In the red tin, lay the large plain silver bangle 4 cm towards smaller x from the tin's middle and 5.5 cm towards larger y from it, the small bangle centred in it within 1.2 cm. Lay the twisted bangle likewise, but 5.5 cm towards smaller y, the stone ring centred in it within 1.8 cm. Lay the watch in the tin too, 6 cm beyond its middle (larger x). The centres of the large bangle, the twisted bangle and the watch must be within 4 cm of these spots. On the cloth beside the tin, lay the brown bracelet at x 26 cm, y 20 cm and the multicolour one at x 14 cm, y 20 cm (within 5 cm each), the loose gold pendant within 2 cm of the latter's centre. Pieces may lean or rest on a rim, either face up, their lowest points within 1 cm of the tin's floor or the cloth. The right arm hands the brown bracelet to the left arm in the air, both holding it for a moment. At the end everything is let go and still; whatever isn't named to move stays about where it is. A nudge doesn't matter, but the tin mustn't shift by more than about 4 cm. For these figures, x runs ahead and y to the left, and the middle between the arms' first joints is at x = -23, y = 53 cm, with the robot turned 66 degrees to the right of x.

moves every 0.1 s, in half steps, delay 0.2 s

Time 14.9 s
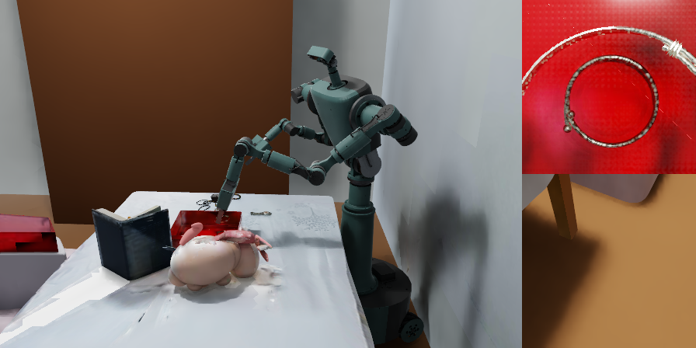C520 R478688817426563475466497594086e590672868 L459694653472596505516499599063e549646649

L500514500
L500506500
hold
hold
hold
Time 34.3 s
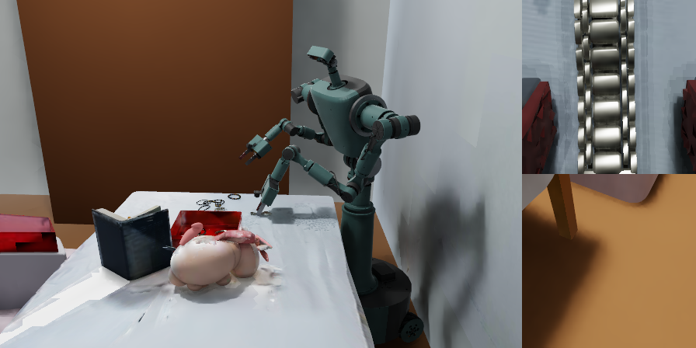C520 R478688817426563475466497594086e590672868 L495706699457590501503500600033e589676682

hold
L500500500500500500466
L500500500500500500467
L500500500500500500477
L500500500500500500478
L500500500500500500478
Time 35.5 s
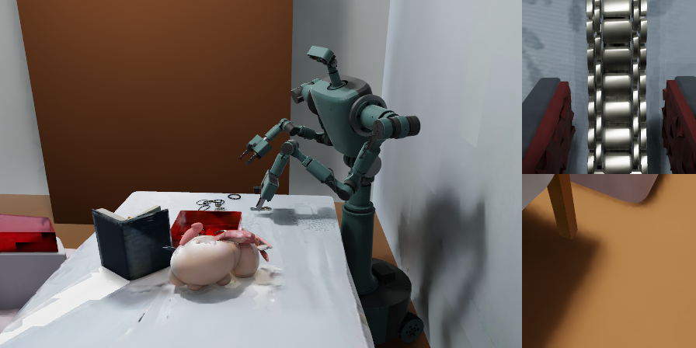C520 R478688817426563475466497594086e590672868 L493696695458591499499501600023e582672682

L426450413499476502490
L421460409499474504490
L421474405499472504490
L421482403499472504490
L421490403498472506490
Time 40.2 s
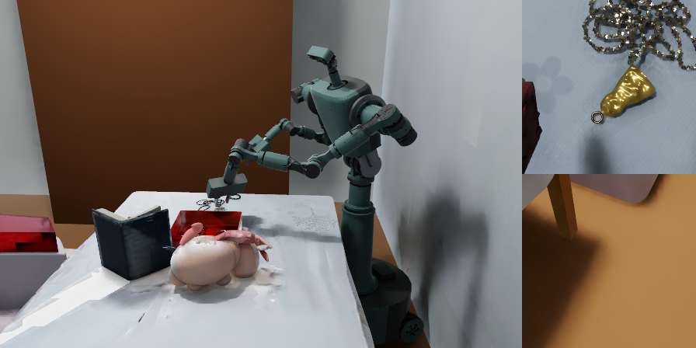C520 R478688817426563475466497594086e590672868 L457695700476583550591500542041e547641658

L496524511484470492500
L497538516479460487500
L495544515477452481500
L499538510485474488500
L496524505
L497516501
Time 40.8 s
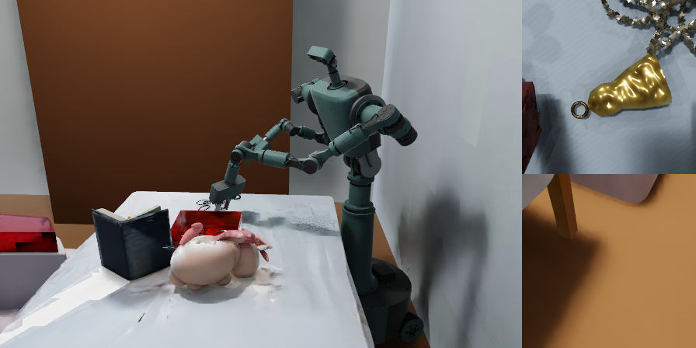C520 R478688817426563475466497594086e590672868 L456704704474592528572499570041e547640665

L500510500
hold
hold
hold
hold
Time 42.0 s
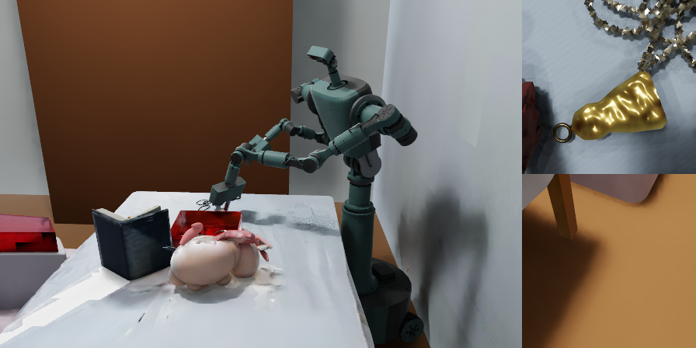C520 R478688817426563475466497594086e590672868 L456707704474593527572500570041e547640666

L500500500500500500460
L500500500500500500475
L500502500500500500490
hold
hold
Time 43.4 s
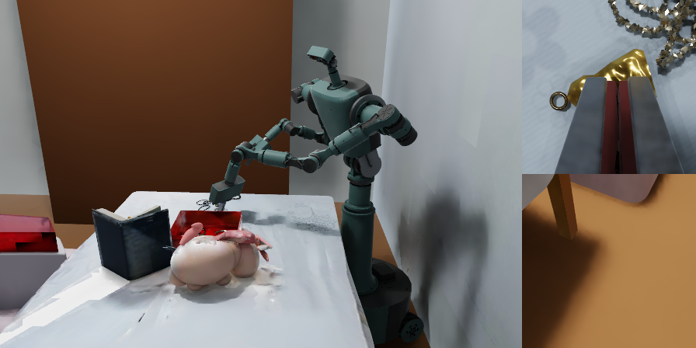C520 R478688817426563475466497594086e590672868 L453704701469592522559500581000e546639667

L480514497499474502500
L492514499500488500500
L498506499
L500504500
hold
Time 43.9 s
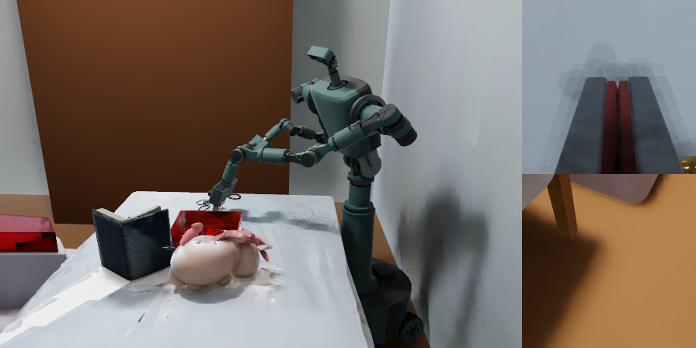C520 R478688817426563475466497594086e590672868 L449707701464592515537500593000e546636671

hold
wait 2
L505500498
L510500495499500497500
L516504495498500493500e502504501
L517500493498500493500
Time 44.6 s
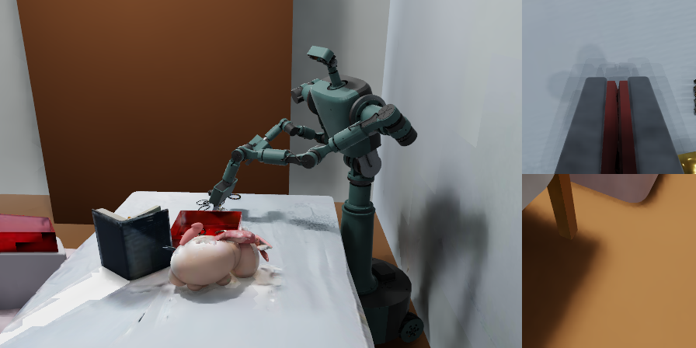C520 R478688817426563475466497594086e590672868 L449707702464592515537499593000e546638671

L519500494498500495500
L518500496498500495500
L520504496
L517500500499500497500
L515502499498500495500
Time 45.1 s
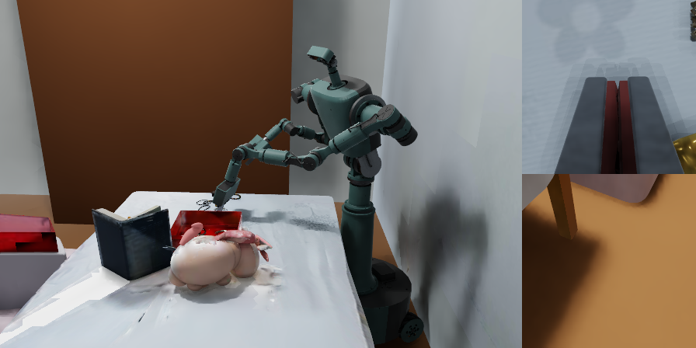C520 R478688817426563475466497594086e590672868 L454707700469594513537499593000e548640671

L513502500
L506494500
L503492499
L504478499
L510468501
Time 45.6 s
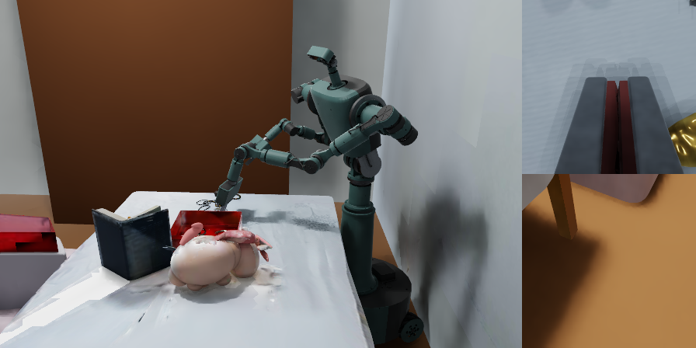C520 R478688817426563475466497594086e590672868 L457706700471595512537499593000e549643671

L521474505
L533480509
L527492507
L516500503
L508500501
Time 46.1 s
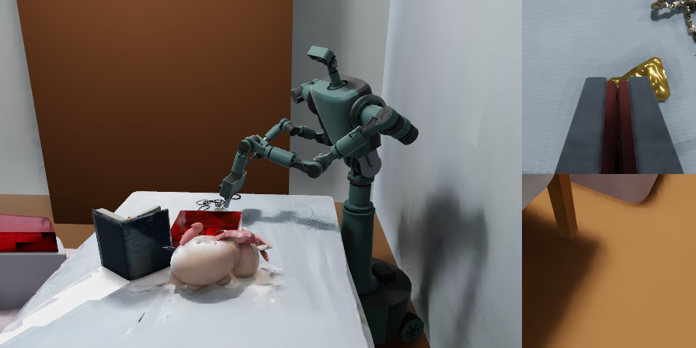C520 R478688817426563475466497594086e590672868 L462699701471595512538500593000e552647672

hold
hold
hold
L496504507501526503532
L492508512503552503532
L492508510503564503520
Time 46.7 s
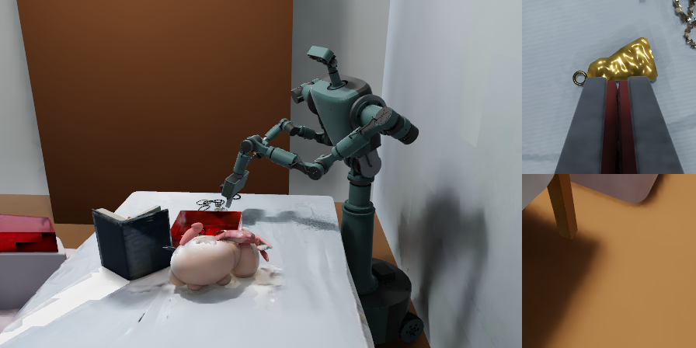C520 R478688817426563475466497594086e590672868 L464700702472595515546500589012e552647671

L490506509504570506500
L490508509507570504500
L492508510508572503500
L496514505504544501500
L492514499501514503500
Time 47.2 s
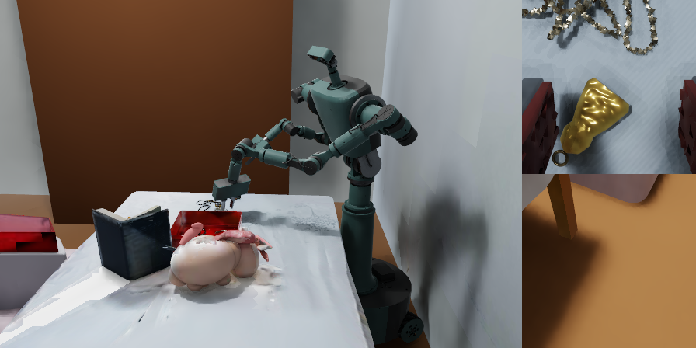C520 R478688817426563475466497594086e590672868 L462705705486593535592499539032e546639664

L497514503502506501500
L500506500
L500504500
hold
hold
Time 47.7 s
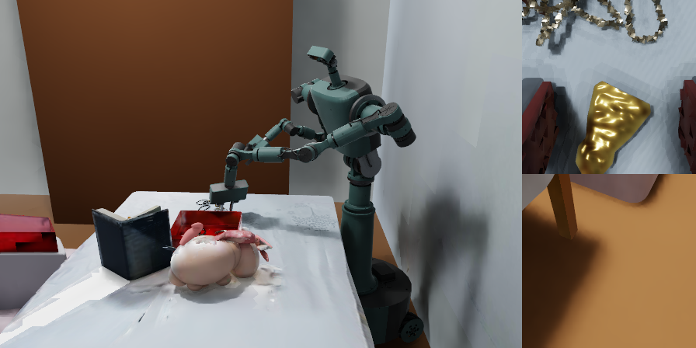C520 R478688817426563475466497594086e590672868 L461707704487592537594500534032e542630664

hold
hold
L499500504
L497500508
L499500504
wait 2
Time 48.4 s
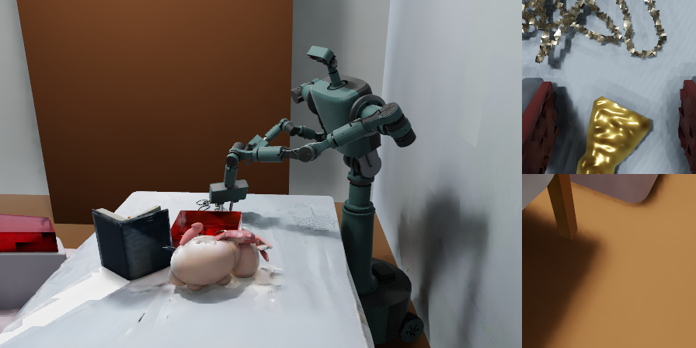C520 R478688817426563475466497594086e590672868 L461707706487592537594500533032e542629664

hold
hold
L500500500500500500468
L500500500500500500468
L500500500500500500484
L500500500500500500485
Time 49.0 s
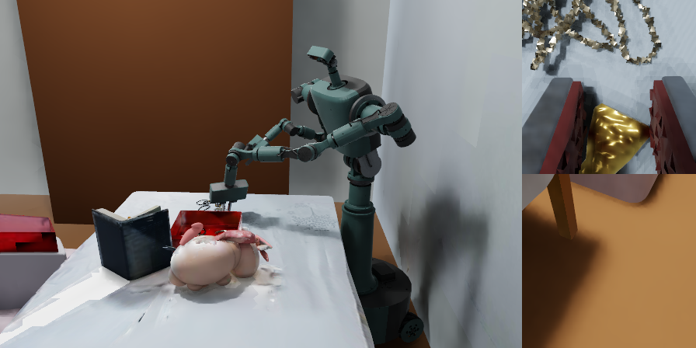C520 R478688817426563475466497594086e590672868 L461707706487592537594500533016e542630663

L500500500500500500485
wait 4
L500484500
L500468500
L510444489500488500490
L519422475500476500490
L546438446500464500490
L566448425500452500490
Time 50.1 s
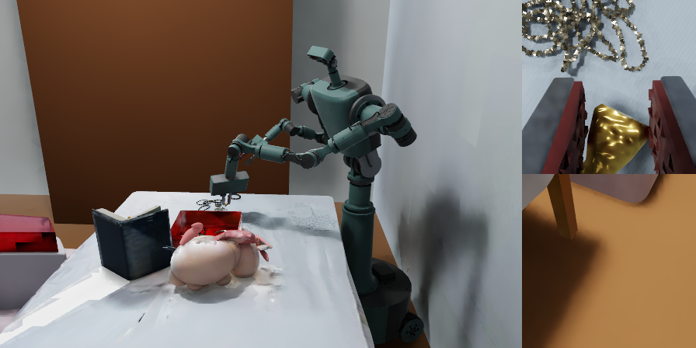C520 R478688817426563475466497594086e590672868 L463694704483592536591500542016e547640660

L579478413499446497490
L580494409498444499490e574588500
L582512408500442500490e580582506
L582526410501442498490
L577546417501450498490
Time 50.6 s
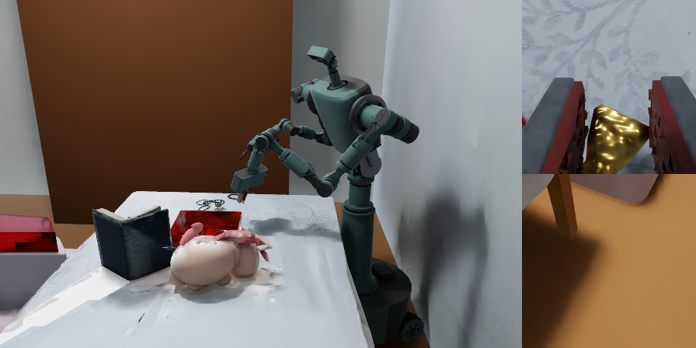C520 R478688817426563475466497594086e590672868 L482686680467592523557500582016e564663656

L568558424500456500490
L547564450499468497490
L525564477501480498490
L512550489500492500490
L505538498
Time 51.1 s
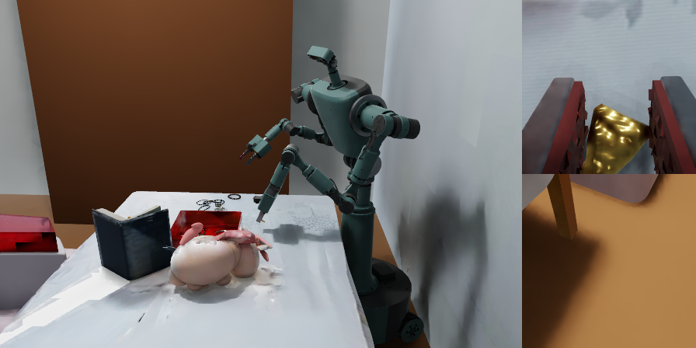C520 R478688817426563475466497594086e590672868 L496701663462592510523499597016e582677655

L500524500
L501514498
L501506498
hold
hold
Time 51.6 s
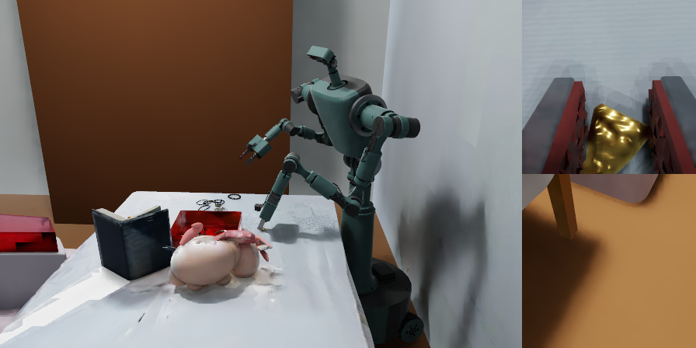C520 R478688817426563475466497594086e590672868 L497706664462592510523499597016e586679656

hold
L500498500500500500540
L500494500500500500540
L499480502500500500540
L499468502500500500531
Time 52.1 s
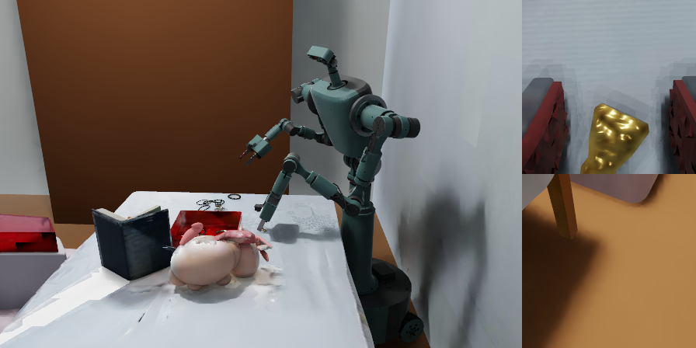C520 R478688817426563475466497594086e590672868 L497706663462592510523499597045e585679656

L486454535500504500513
L476444570500508500500
L468446595501512503500
L462454610501514504500
L460458617501516504500
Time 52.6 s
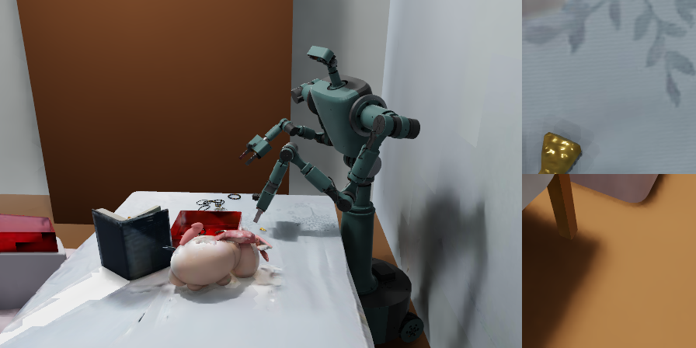C520 R478688817426563475466497594086e590672868 L493695676463592511529500596076e577674662

L460460617501518503500
L460464617501520503500
L459468619502520505500
L459472619503518503500
L461474620501518503500
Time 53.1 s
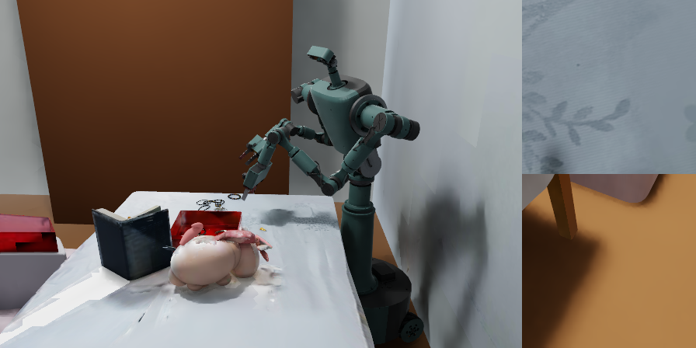C520 R478688817426563475466497594086e590672868 L482686708463591519545500589076e566662675

L460478622501518503500
L458484621501516503500
L467500596501510503500
L475512572501506503500
L489522538
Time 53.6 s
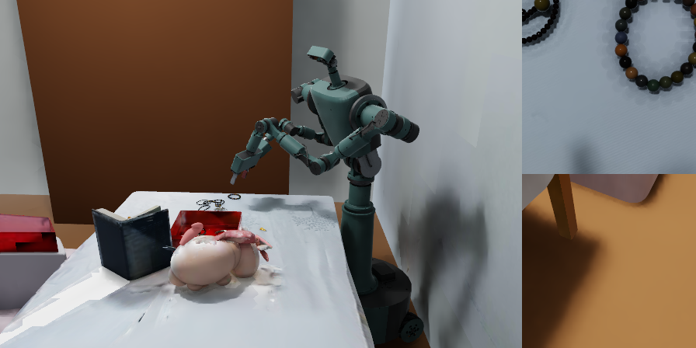C520 R478688817426563475466497594086e590672868 L472682740464590526558500581076e557648686

L497530508
L500524500
L500516500e494502485
L500508500e493500485
hold
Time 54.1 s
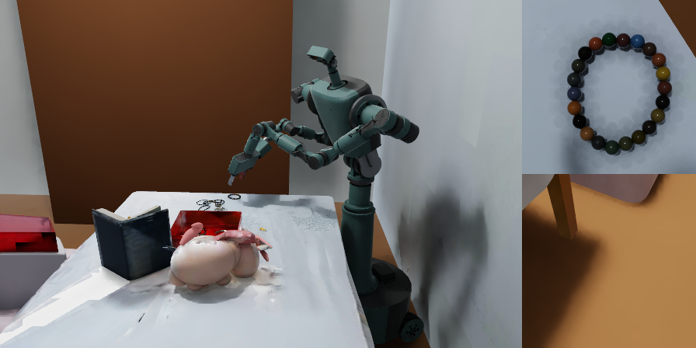C520 R478688817426563475466497594086e590672868 L471689745464590527559499581076e556645688

hold
hold
L497510501
L494520504
L492542506
L487558508
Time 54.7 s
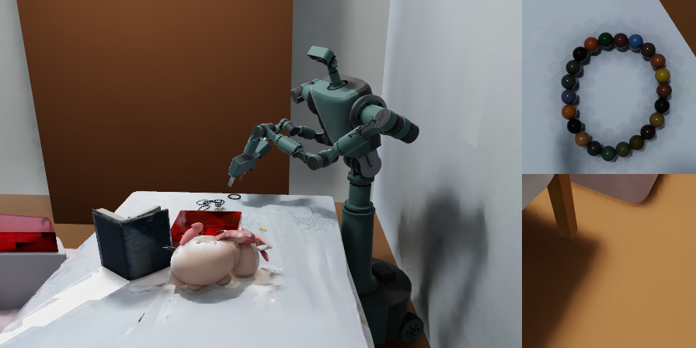C520 R478688817426563475466497594086e590672868 L470691745464590526559500581076e556645687

L489554507
L494544504
L497534501
L500524500
L500514500e492498491
